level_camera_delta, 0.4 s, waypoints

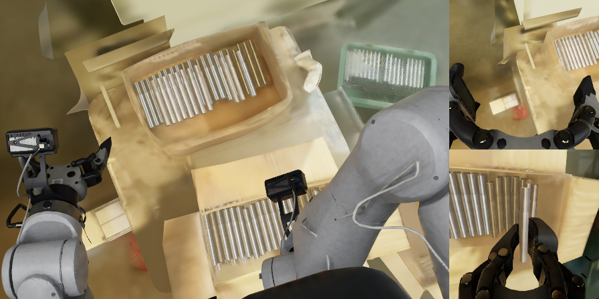R 180 1062 54, 27 87 41, 88 -39 26, 10. L -258 925 169, -7 56 82, 99 -2 10, 121. Camera 1170, 0 99 17, 100 0 0

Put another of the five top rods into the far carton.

R435472586500497511490
